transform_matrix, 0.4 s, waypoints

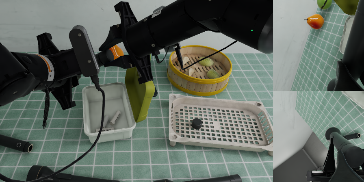R 397 73 270, 36 71 -61, -62 -31 -72, 27. L 416 155 217, 80 -17 -58, -60 -32 -73, 21. Camera 12 30 522, 74 -3 -67, -2 -100 2
right matrix: 0.702 -0.617 0.356 0.397 -0.632 -0.309 0.710 0.073 -0.328 -0.724 -0.607 0.270; gripper: 0.027
left matrix: 0.063 -0.603 0.795 0.416 -0.932 -0.321 -0.169 0.155 0.357 -0.730 -0.582 0.217; gripper: 0.021

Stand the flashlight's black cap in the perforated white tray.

right matrix: 0.703 -0.613 0.361 0.391 -0.636 -0.313 0.706 0.047 -0.319 -0.725 -0.610 0.285; gripper: 0.000
left matrix: 0.058 -0.603 0.796 0.416 -0.934 -0.315 -0.171 0.155 0.353 -0.733 -0.581 0.217; gripper: 0.000
